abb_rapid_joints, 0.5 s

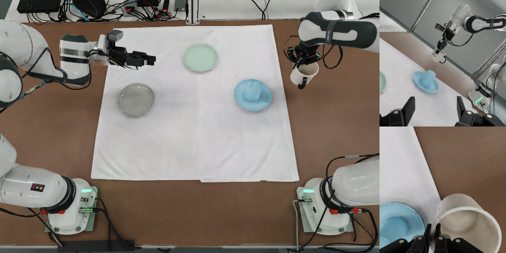R joints 0 8 8 -121 0 124 29, 531 -445 182, -8 0 -100, -33 -94 3, 11. L joints -10 20 -1 -123 -89 101 103, 513 175 255, -7 -99 -15, -79 -3 61, 65. Camera -93 11 1018, 38 2 -93, 0 -100 -2
T_ROB_R: MoveAbsJ [0.3,7.7,7.9,-121.4,-0.1,124.3,28.6], vmax, fine, tool0;
T_ROB_R: g_MoveTo 10.8;
T_ROB_L: MoveAbsJ [-10.0,19.9,-1.3,-122.7,-89.3,101.1,103.0], vmax, fine, tool0;
T_ROB_L: g_MoveTo 64.7;

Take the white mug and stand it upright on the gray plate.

T_ROB_R: MoveAbsJ [11.3,12.4,12.5,-111.9,3.2,123.0,72.4], vmax, fine, tool0;
T_ROB_R: g_MoveTo 0.2;
T_ROB_L: MoveAbsJ [-20.4,10.1,-1.8,-122.6,-70.2,124.7,105.4], vmax, fine, tool0;
T_ROB_L: g_MoveTo 65.0;
